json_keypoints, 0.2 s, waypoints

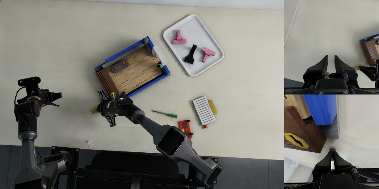R 231 168 17, -1 53 -85, -89 -39 -23, 7. L 267 377 159, 39 10 -92, 24 -97 0, 22. Camera 127 -26 1315, 14 1 -99, 7 -100 0
{"right": {"points": [232.1, 105.0, 118.9, 243.3, 173.7, 20.1, 219.0, 163.0, 13.7]}, "left": {"points": [220.1, 365.5, 268.5, 272.2, 356.6, 158.8, 262.0, 397.4, 158.6]}}

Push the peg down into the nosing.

{"right": {"points": [232.0, 105.4, 149.1, 240.1, 172.2, 49.3, 222.3, 164.4, 44.6]}, "left": {"points": [228.1, 347.3, 297.3, 284.3, 323.7, 191.0, 274.2, 371.8, 186.5]}}
